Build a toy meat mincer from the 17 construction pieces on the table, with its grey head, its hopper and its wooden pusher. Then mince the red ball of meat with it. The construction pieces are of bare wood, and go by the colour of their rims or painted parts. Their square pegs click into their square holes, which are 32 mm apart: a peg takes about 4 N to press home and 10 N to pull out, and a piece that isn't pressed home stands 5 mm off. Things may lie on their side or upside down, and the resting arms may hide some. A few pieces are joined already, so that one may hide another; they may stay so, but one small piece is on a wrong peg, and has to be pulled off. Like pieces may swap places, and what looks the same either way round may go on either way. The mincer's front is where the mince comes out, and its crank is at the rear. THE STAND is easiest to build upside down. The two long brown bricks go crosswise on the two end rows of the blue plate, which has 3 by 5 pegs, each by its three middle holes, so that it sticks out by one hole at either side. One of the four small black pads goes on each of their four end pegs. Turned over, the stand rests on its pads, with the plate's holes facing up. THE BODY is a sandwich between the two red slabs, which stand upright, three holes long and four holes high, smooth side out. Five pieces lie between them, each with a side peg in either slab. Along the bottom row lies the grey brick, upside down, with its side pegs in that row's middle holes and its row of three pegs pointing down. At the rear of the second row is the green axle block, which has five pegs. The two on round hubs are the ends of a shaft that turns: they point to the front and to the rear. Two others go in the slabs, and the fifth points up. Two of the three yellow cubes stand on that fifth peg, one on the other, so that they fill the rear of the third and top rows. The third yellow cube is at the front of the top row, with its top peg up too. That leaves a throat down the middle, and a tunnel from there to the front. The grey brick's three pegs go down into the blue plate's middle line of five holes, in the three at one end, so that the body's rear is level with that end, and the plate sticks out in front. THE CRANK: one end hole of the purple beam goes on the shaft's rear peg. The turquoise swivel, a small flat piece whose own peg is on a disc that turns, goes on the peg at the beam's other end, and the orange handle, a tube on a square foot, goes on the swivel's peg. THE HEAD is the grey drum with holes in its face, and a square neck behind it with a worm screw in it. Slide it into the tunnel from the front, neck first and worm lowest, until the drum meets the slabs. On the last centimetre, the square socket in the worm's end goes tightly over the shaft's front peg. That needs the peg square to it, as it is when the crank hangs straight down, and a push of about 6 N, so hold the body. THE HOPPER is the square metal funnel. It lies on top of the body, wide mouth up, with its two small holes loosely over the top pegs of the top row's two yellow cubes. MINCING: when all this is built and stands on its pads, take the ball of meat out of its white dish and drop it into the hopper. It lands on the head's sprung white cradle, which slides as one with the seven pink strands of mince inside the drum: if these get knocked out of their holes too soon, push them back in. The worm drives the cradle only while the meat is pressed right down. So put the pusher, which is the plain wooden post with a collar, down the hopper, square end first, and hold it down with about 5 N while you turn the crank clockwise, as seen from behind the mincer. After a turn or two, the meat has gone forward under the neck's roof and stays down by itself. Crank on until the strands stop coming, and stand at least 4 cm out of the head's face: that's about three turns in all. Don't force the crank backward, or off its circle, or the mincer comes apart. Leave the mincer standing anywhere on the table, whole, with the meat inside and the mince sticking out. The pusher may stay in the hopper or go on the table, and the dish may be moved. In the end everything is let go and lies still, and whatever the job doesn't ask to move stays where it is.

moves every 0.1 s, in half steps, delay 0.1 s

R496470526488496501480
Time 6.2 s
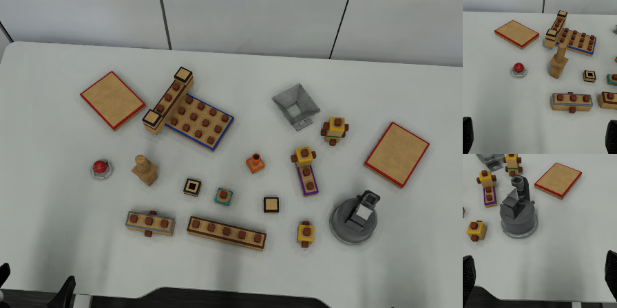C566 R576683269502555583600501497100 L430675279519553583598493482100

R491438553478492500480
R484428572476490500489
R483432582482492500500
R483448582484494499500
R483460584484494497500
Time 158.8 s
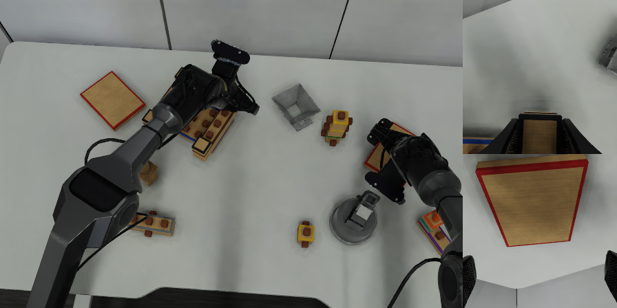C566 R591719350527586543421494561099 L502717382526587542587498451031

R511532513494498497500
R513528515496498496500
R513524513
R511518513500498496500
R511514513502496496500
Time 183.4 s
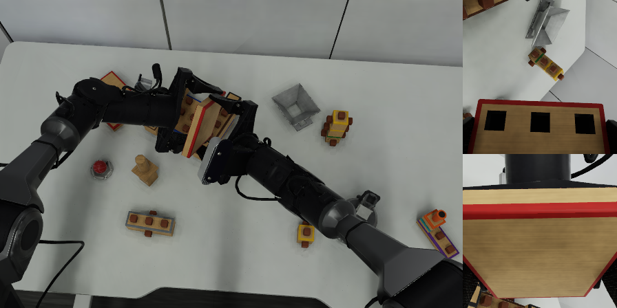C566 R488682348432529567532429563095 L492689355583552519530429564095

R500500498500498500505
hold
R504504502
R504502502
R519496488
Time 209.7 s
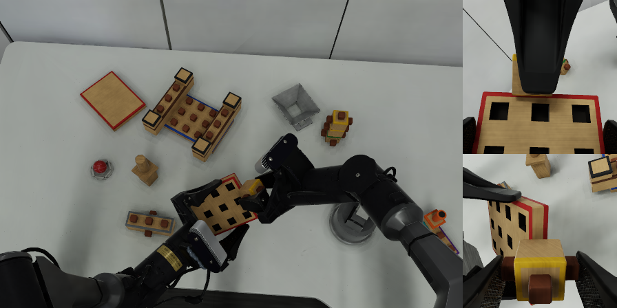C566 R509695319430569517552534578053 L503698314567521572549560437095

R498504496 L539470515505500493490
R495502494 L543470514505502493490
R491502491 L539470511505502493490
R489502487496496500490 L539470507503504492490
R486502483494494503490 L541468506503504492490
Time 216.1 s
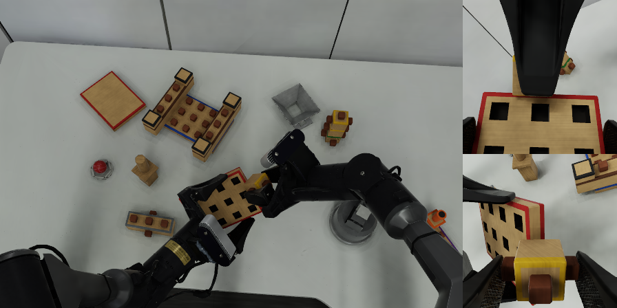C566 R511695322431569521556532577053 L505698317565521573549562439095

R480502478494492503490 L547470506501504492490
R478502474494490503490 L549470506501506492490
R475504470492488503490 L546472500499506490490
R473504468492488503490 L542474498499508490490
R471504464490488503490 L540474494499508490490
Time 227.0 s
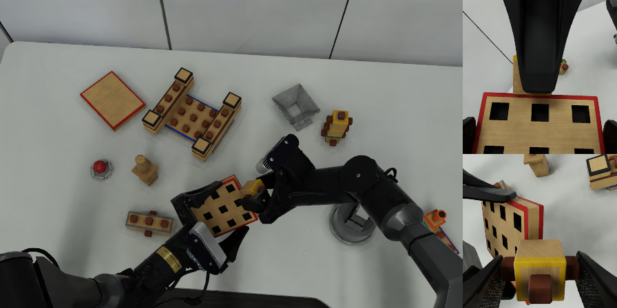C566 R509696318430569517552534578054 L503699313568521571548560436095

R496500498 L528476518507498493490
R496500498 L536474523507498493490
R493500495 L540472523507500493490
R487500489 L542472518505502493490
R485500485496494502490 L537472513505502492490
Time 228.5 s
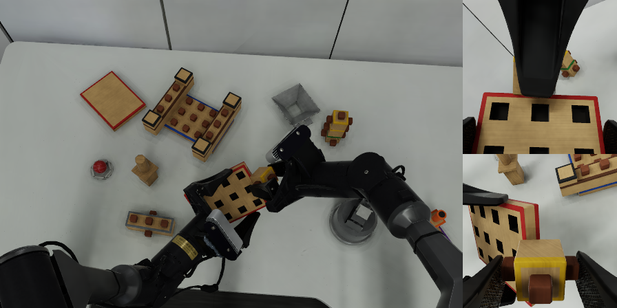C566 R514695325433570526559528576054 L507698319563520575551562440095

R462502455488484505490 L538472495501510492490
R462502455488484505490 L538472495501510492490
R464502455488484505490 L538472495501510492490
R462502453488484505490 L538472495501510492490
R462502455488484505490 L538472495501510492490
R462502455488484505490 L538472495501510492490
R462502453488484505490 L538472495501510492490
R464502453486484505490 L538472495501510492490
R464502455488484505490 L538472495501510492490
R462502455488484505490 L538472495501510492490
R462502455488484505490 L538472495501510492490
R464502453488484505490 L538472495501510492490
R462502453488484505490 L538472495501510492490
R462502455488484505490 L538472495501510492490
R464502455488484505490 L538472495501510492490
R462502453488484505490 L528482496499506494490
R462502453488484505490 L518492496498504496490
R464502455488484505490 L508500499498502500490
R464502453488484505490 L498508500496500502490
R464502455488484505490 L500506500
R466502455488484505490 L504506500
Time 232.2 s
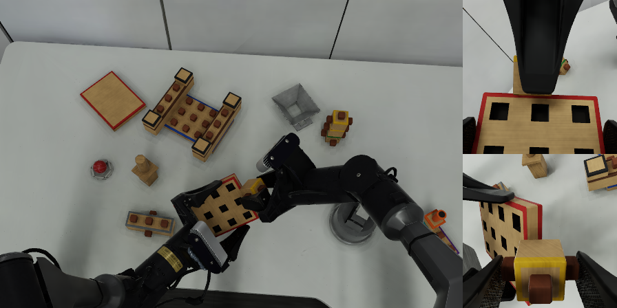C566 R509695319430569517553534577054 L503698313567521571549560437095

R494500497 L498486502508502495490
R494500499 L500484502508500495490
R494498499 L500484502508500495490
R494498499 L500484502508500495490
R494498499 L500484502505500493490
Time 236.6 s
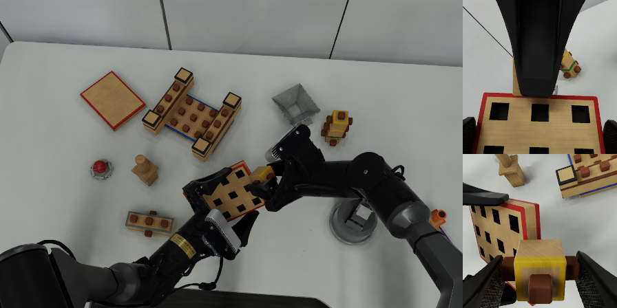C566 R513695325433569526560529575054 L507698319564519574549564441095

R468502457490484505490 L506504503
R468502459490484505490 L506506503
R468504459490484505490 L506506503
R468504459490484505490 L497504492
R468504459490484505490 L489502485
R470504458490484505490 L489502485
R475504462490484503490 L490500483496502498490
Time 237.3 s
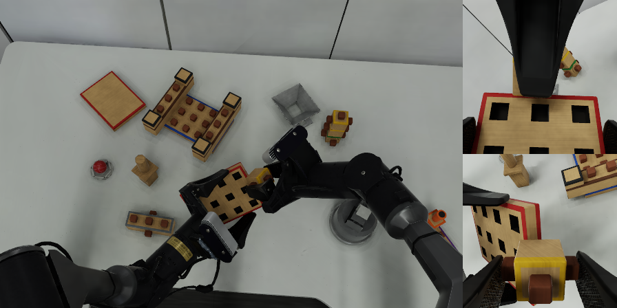C566 R512695324432569525558531575054 L505698318564519574549564441095

R479504468492486503490 L495498484496504496490
R481504472494488503490 L493496485495504494490
R486504477494490503490 L495494484497504494490
R488504481496492502490 L493492485499504494490
R489502485496494502490 L493488485501504494490
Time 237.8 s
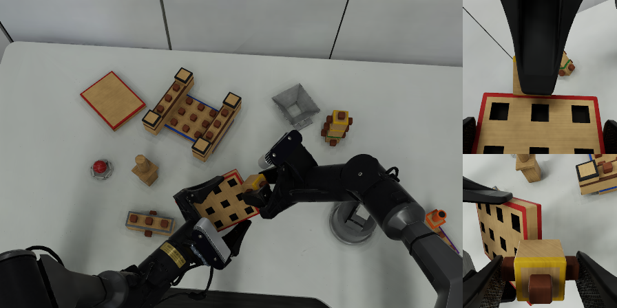C566 R510695321430569520555533577054 L503698315566520572549562438095

R491502489 L495486490501502494490
R491500493 L498484496503500494490
R493502495 L500486500503500494490
R493502495 L500486500503500494490
R496502496 L500484500503500494490
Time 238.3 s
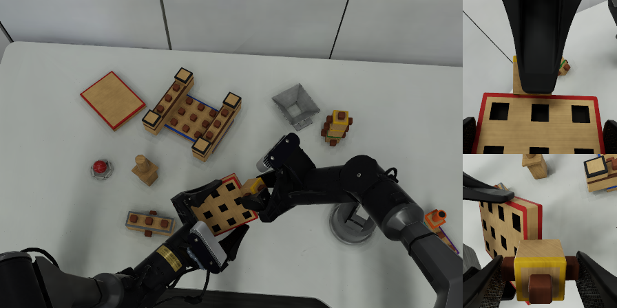C566 R509695319430569517553534578054 L503698313568521571548560436095

R496500496 L500484502505498493490
R494500497 L500484502505498493490
R496500496 L500484502505498493490
R496500496 L500484502505498493490
R496500498 L500484502505498493490
R496500498 L500484504505500493490
R494500499 L500484504505500493490
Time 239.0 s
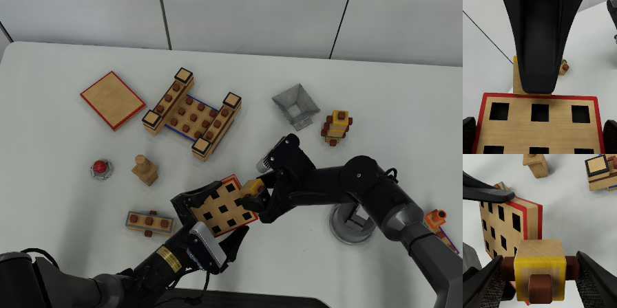C566 R509695319430569517553534578054 L503698313568521571548560436095

R494500499 L500484504508500495490
R496500498 L513480511508498495490
R496500498 L526476520508498495490
R496500498 L536474523508500495490
R492498495 L540474525508500495490
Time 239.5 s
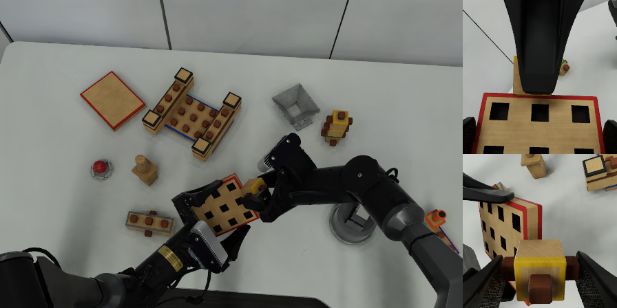C566 R510695319430569518554534577054 L503698314567521571549560436095

R487500489 L540472523505500493490
R485500485496494502490 L535474515505502493490
R480498480494492503490 L537472511503504494490
R478498476494490503490 L539470511503504492490
R476498474494490503490 L541470510503504492490
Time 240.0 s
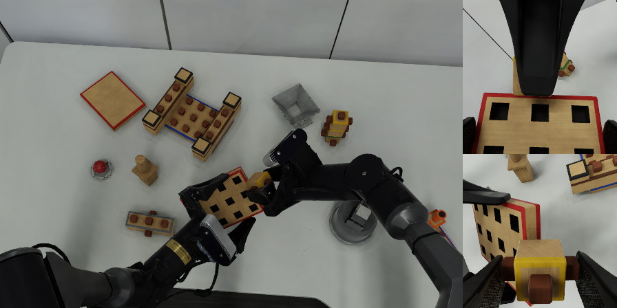C566 R512696323432569523557531576054 L506698317565521573549562438095

R473500470494488503490 L543470510503504492490
R471498468492488505490 L545468510503504492490
R469498465490486505490 L543468508501506492490
R467498463490486505490 L540468502501506492490
R462498459490484505490 L538470501499508492490
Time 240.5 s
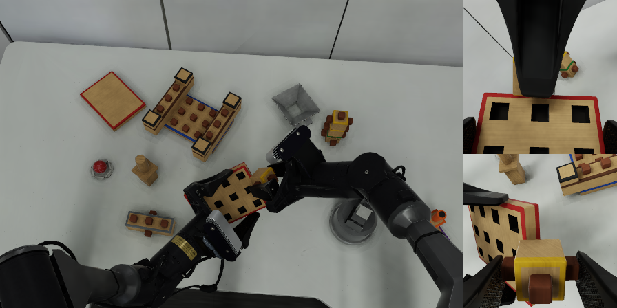C566 R514695325433570526559529575054 L507698319564520574550563440095

R462500457488484505490 L538472499499508492490
R462500457488484505490 L538472497499508492490
R462502455488484505490 L536472497499508492490
R462502455488484505490 L536472497499508492490
R462502455488484505490 L536472497499508492490
R462502455488484505490 L536472497499508492490
R462502455488484505490 L536472497499508492490
R462502455488484505490 L538472497499508492490
R462502455488484505490 L536472497499508492490
R462502455488484505490 L536472497499508492490
R462502455488484505490 L536472497499508492490
R462502455488484505490 L536472497499508492490
R462502455488484505490 L536472497499508492490
R462502455488484505490 L536472497499508492490
R462502455488484505490 L536472497499508492490
R462502455488484505490 L536472497499508492490
R462502455488484505490 L536472497499508492490
R462502455488484505490 L526482498499506494490
R462502455488484505490 L516492499498504498490
R462502455488484505490 L508500499498502500490
R462502455488484505490 L498508500496500502490
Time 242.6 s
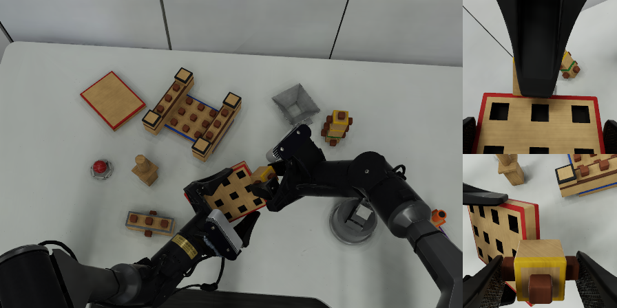C566 R514695325433570526559529576054 L507698319564520574550563440095

R464502455488484505490 L500506500
R466502457488484505490 L504504500
R468502459490486505490 L506504501
R468502459490486505490 L506504501
R470502460490484505490 L508504501
R470502460490484505490 L499502492
R470502460490484505490 L491502485
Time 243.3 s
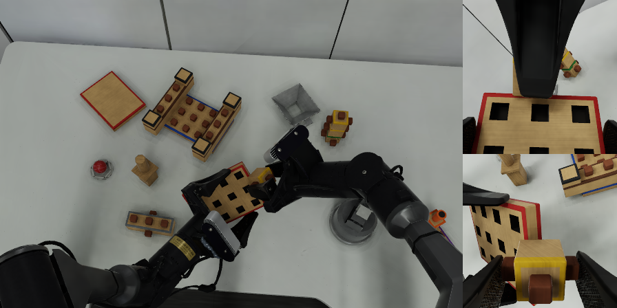C566 R513695324433570525559530575054 L507698319564519575550563441095

R470502460490486505490 L490502483
R475502464492486505490 L491498485496502498490
R479504472492490503490 L493496487
R482504474494490503490 L493494487498504496490
R486502477494492503490 L493492487499506494490
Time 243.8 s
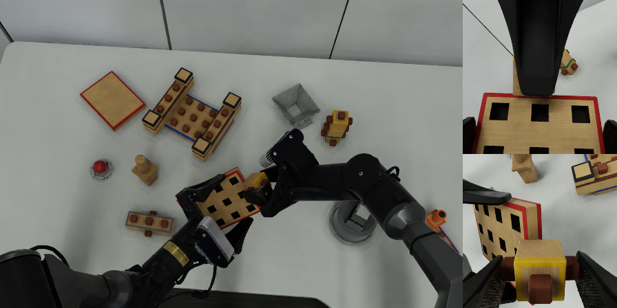C566 R510695322431569521556532577054 L504698316564520574550562440095

R488502481494492503490 L493490485501506494490
R491502487496494502490 L491486487503504492490
R491500491 L493484493503502494490
R491498493 L496482498505500493490
R494498497 L498482502505500493490
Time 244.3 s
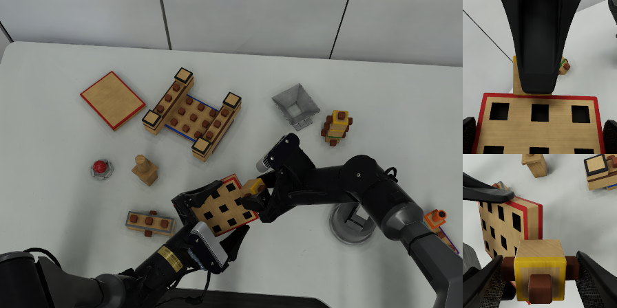C566 R509696319430569517553534578054 L503699313567521571548561437095

R494498497 L498482502505500493490
R494498497 L498482502505500493490
R494498497 L498482502505500493490
R496498498 L498482504505500493490
R496498498 L500482504505500493490
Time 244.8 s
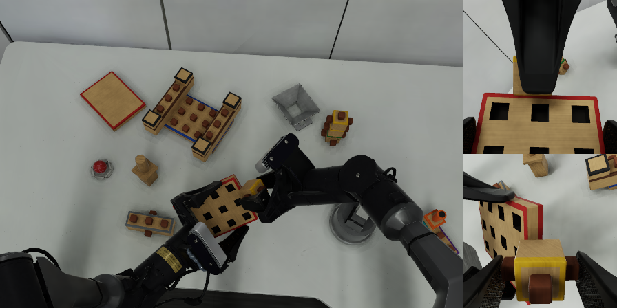C566 R509696319430569517553534578054 L503698313567521571548560436095

R496498498 L500482504505498493490
R496498498 L500482504505498493490
R496498498 L500482504505498493490
R496498498 L513480511505498493490
R496498498 L526476518505498493490
R496498498 L536474523505498493490
R494498497 L540474525505498493490
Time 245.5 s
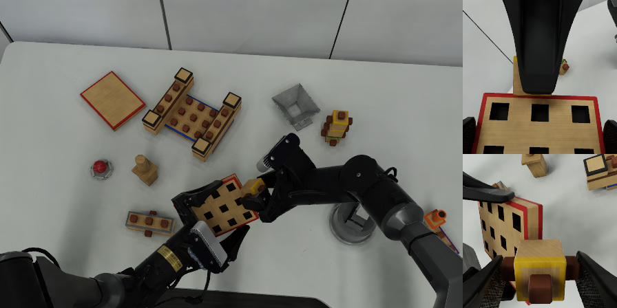C566 R510696319430569518554534577054 L503698314567521571549560436095

R489498491 L540474523507500493490
R485498487498494502490 L535474515505502493490
R480498482496492502490 L537472513505502492490
R478498478494492505490 L539472511503504492490
R478498474494490505490 L543470510503504492490
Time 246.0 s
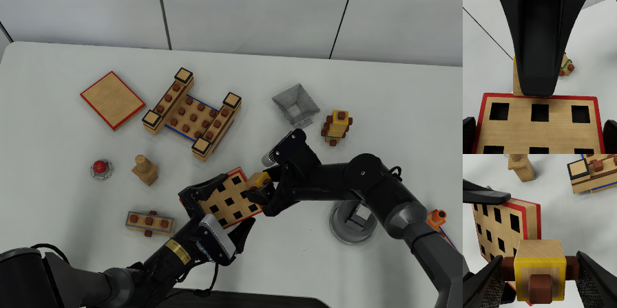C566 R512696323432570523557531576054 L506699317565521573549561438095

R475498472494490505490 L543470510503504492490
R471498468494488505490 L545470510503504492490
R469498467492488505490 L543470508501506490490
R467498463490486505490 L540472502501506490490
R464498459490484505490 L538472499501506492490
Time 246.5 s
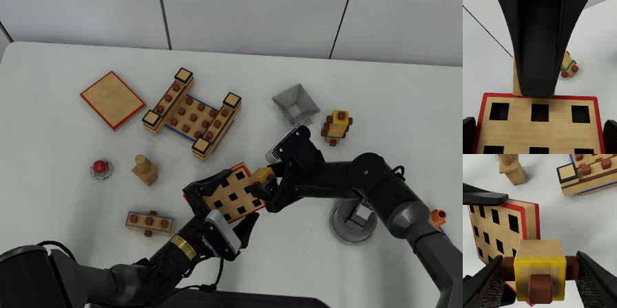C566 R514695325433569526559529575054 L507698319564520574550562440095

R464500457488484505490 L538472499501508492490
R464500457488484505490 L538472497499508492490
R464500455488484505490 L538474497499508492490
R464500455488484505490 L538474497499508492490
R464502455488484505490 L538474497499508492490
R464502455488484505490 L538474497499508492490
R464502455488484505490 L538474497499508492490
R464500455488484505490 L538474495499508492490
R464500455488484505490 L538474497499508492490
R464502455488484505490 L538474497499508492490
R464502455489484507490 L538474497499508492490
R464502455488484505490 L538474495499508492490
R464502455488484505490 L538474495499508492490
R464502455489484507490 L538474497499508492490
R464500455488484505490 L538474497499508492490
R464502455488484505490 L538474497499508492490
R464502455489484507490 L538474495499508492490
R464502455488484505490 L528484498499506494490
R464502455488484505490 L516492499498504496490
R464502455489484507490 L508500499498502500490
R464502455488484505490 L498508500496500502490
R464502455488484505490 L500508500
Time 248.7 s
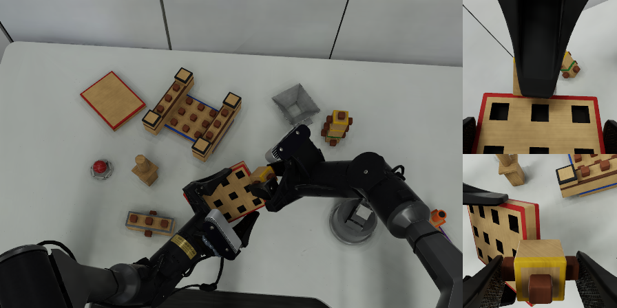C566 R513695325433569526559529576054 L507698319564519574550563440095

R466502457488486505490 L504506500
R470502458488486505490 L506506501
R470502458488486505490 L506506501
R470502458488486505490 L506506501
R470502458488486505490 L497504492
R470502458488486505490 L491504485
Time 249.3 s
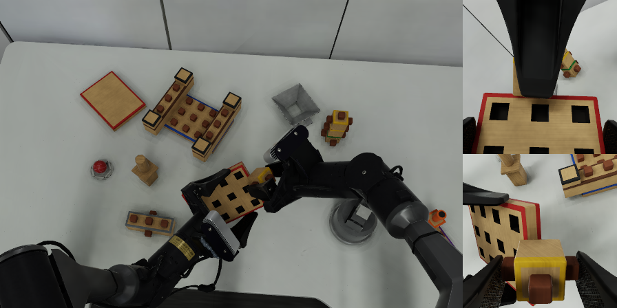C566 R512695324433569525559529575054 L506698319564519574550563441095

R472502460488486505490 L491502485
R477502464490486505490 L493500485496502498490
R481502470492488505490 L493498485
R482502474494490503490 L493496485498504496490
R486504477494492503490 L493496487500504496490
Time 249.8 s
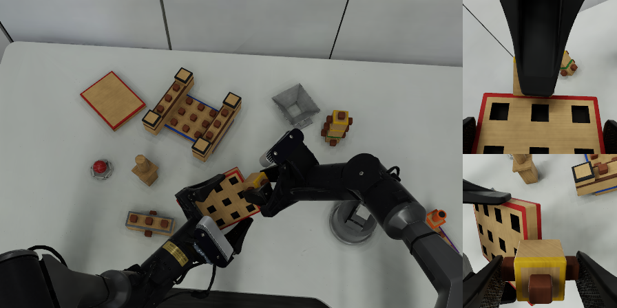C566 R510695321431569521556533577054 L504698316565520573550562439095

R488504483496494500490 L493492487501506494490
R491504487496494500490 L495490486503506494490
R493502491 L495488492503502494490
R493502493 L500486496505502493490
R496500496 L500486500506500495490
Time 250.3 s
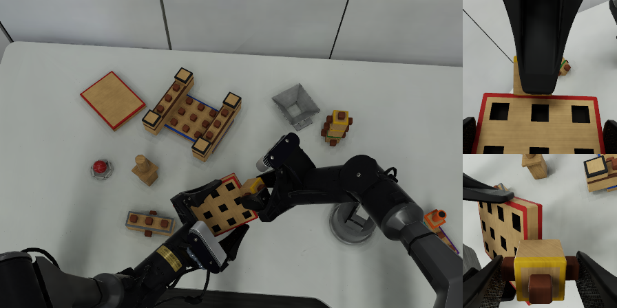C566 R509695319430569517553535577054 L503698313567521571549560437095

R496500496 L500486500506500495490
R496500496 L500486500506500495490
R496500496 L500486500506500495490
R496500496 L500484502506500495490
R496500496 L502484502506500495490
R496500498 L500486502506500495490
R496500498 L502486502506500495490
R496500498 L515482511505500493490
R496500498 L528478518505500493490
R496500498 L536476523505500493490
R493500495 L542474524505500493490
R489500491 L542474522506500495490
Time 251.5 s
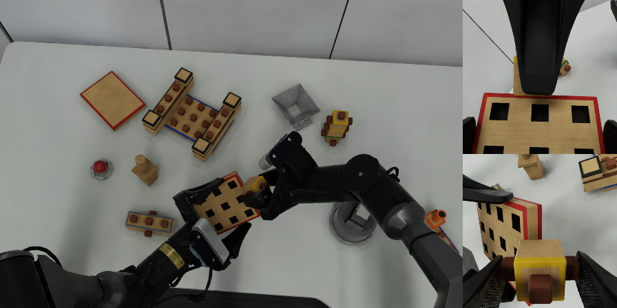C566 R510695320430569519555534577054 L504698315567521571549560437095

R485498485498494502490 L536474517505500493490
R480498482496492504490 L537472513503502494490
R478498476496490504490 L539472511503504494490
R478498474494490505490 L541472512503504494490
R473500472494490505490 L543470512501504492490
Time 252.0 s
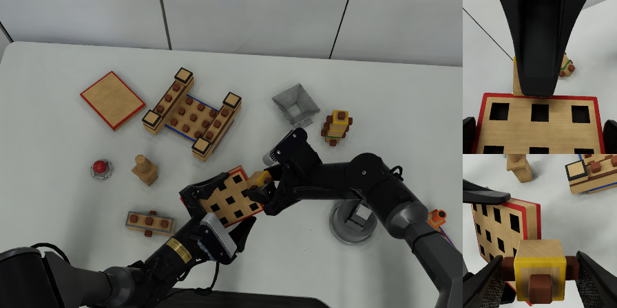C566 R513695323432569523557531576054 L506698318565521573549562438095

R471500468492488505490 L545470512501504492490
R469500465492488505490 L543472508499504492490
R467500463490486505490 L541472504499506492490
R464500459490486505490 L538472501499506492490
R464502457488484505490 L538474499499506492490
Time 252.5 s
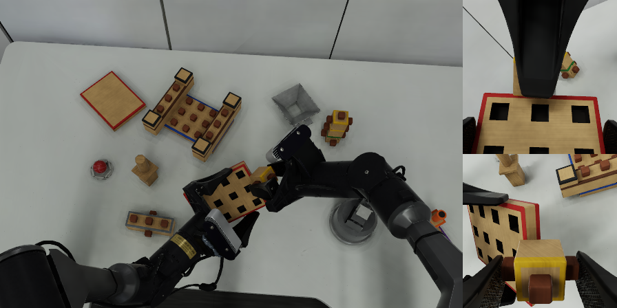C566 R514695325433569526559529575054 L507698319565520574550562440095

R464502457488484505490 L538474499499508492490
R464502455488484505490 L538474499497508492490
R464504455488484505490 L538476499497508492490
R464504455488484505490 L538476497497508492490
R464502455488484505490 L538476499497508492490
R464502455488484505490 L538476497497508492490
R464504455488484505490 L538476499497508492490
R464504455488484505490 L538476497497508492490
R464504455488484505490 L538476497497508492490
R464504455488484505490 L538476497497508492490
R464502455488484505490 L538476497497508492490
R464504455488484505490 L538476497497508492490
R464504455488484505490 L538476497497508492490
R464502455488484505490 L538476499497508492490
R464504455488484505490 L538476497497508492490
R464504455488484505490 L538476497497508492490
R464504455488484505490 L526484498497504494490
R464504455488484505490 L516494499496502498490
R464504455488484505490 L506502499496500500490
R464504455488484505490 L496510500496498502490
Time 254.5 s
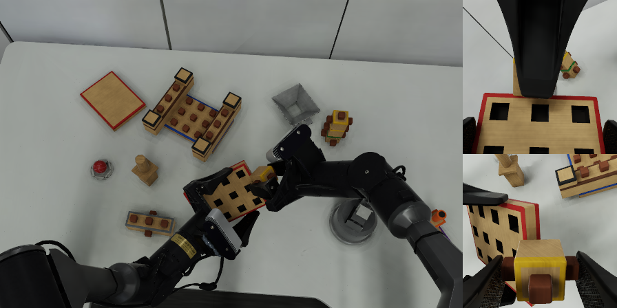C566 R514695325433569526559529575054 L507698319564520574549563440095

R464504455488484505490 L476518504496496500490
R466504457488484505490 L459528508494494499490
R470504460488486505490 L442514529492484495490
R477502464490488505490 L428498553491474489490
R488496477494492505490 L422490567491466487490
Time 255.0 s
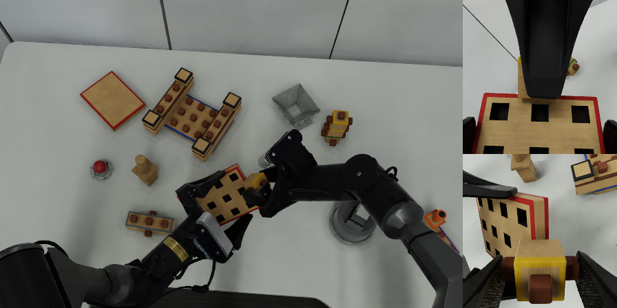C566 R509696320430569519554533577054 L503698320564518575552562441095

R497496492 L414486570489460485490
R502494502 L408486572486456483490
R505494508 L410496568485458485490
R507494511 L404506567481456486490
R505494514504504500490 L397522565475456488490
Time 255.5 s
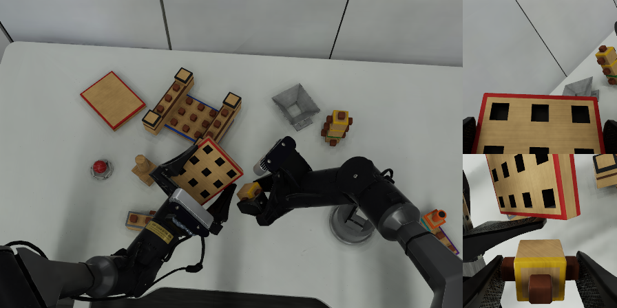C566 R508696317429569515551536578054 L492686330552507585569555453095

R505494512 L403532557471460491490
R503494510 L400540555469460489490
R503494510 L396546553465458487490
R503494508 L406554546463462489490
R503496506 L401562543461462489490
